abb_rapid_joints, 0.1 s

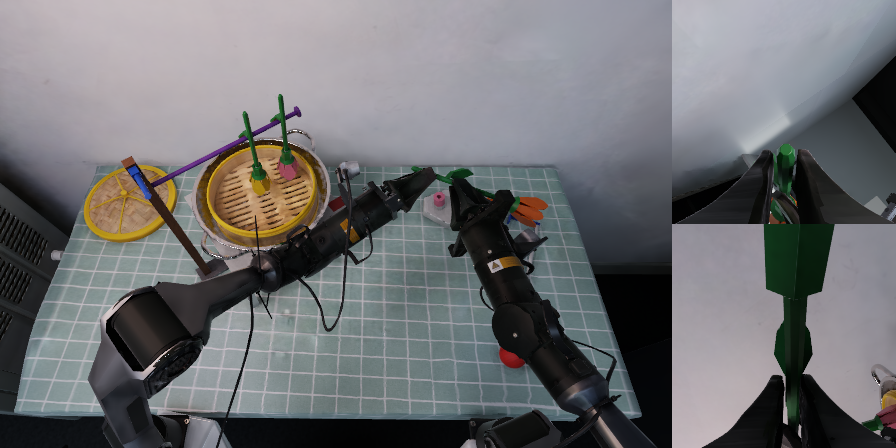R joints 21 57 -36 30 -16 77, 338 -204 338, 97 23 -6, -12 24 -96, 7. L joints -45 111 -74 18 -54 -76, 358 -149 346, 46 -83 30, -58 -3 81, 12. Camera -17 -15 849, 50 1 -87, 1 -100 0
T_ROB_R: MoveAbsJ [21.3,57.2,-35.7,29.5,-15.7,77.2], vmax, fine, tool0;
T_ROB_R: g_MoveTo 7.0;
T_ROB_L: MoveAbsJ [-44.7,111.0,-74.0,18.2,-53.8,-75.7], vmax, fine, tool0;
T_ROB_L: g_MoveTo 11.8;

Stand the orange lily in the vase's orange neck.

T_ROB_R: MoveAbsJ [21.3,57.1,-35.6,29.9,-16.0,76.8], vmax, fine, tool0;
T_ROB_R: g_MoveTo 0.0;
T_ROB_L: MoveAbsJ [-44.8,111.0,-74.1,18.1,-53.7,-75.7], vmax, fine, tool0;
T_ROB_L: g_MoveTo 26.8;
